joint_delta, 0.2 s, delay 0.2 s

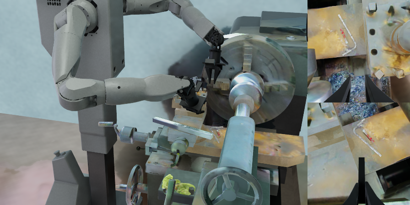R joints -35 -58 44 98 -25 -36 53, 595 -222 1151, 22 60 -77, 93 -36 -1, 9. L joints 86 38 -99 -90 35 36 53, 618 20 1201, 1 -39 -92, -100 9 -5, 19. Torso joints -75. Base. Camera 826 -1749 1896, -25 87 -42, 96 28 0

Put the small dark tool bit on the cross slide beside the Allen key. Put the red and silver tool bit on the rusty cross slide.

R380585596408596541622491 L480620542420437433572501 B500500500
